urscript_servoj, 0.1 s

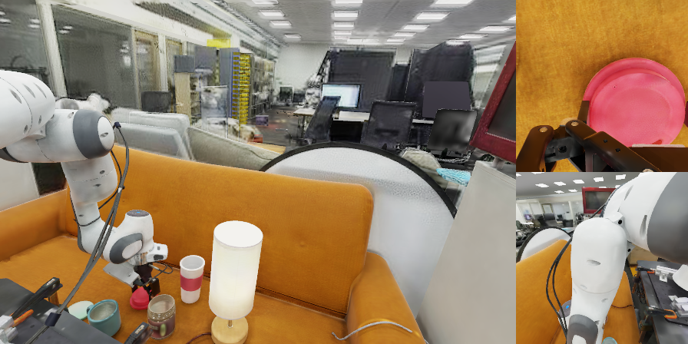R joints 31 85 -4 -89 31 168 3, 480 203 22, -6 0 -100, 9 100 0, 88. Camera -42 -433 800, 87 35 -34, 40 -92 6
servoj([0.5391, 1.4777, -0.0769, -1.5447, 0.5422, 2.9398, 0.0513])
rq_move(0)

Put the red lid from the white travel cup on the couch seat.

servoj([0.5404, 1.4058, -0.0757, -1.6233, 0.5479, 2.9427, 0.0409])
